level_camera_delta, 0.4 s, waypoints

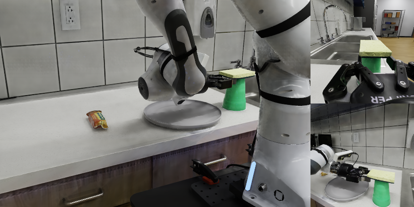R 252 287 1106, 84 5 55, 55 -3 -84, 64. Camera 402, 0 32 95, 100 0 0

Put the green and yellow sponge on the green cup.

R501495505501500498460
